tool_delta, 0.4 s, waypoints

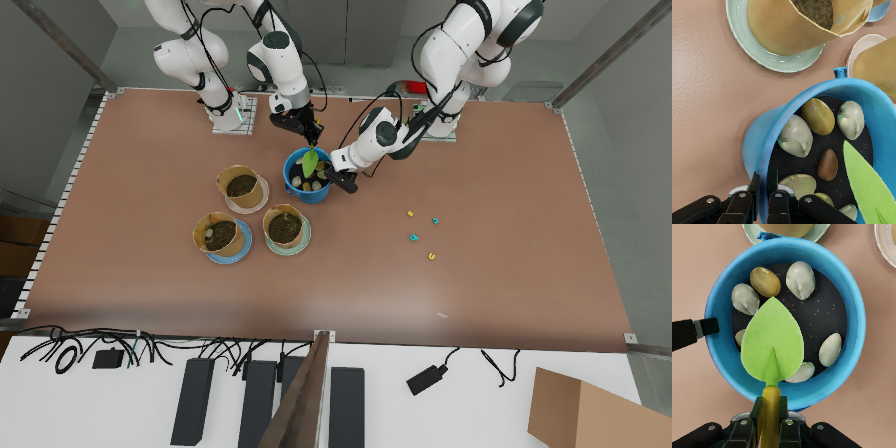R -79 794 589, 19 97 -17, -84 25 49, 17. L -11 872 469, -45 89 6, -80 -44 40, 10. Camera 1047, 1 95 31, 100 -1 0

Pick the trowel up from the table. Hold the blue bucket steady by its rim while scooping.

R502510501501503499483 L498498499500499499490
